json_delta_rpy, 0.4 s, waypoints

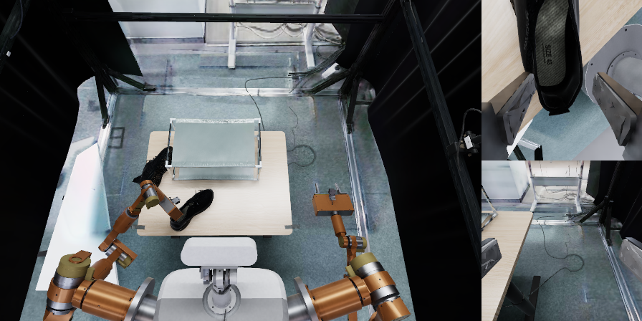R 423 -454 207, 93 0 -37, 1 -100 2, 84. L 313 252 153, -17 -20 -97, -68 -69 26, 38. Camera 56 -38 1414, 38 -1 -92, -1 -100 1

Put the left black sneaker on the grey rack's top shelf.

{"right": {"position": {"x": 1.7, "y": -1.0, "z": 1.0}}, "left": {"position": {"x": -18.0, "y": -21.2, "z": -48.3}, "rotation": {"roll": -0.1, "pitch": 1.7, "yaw": -0.4}}}
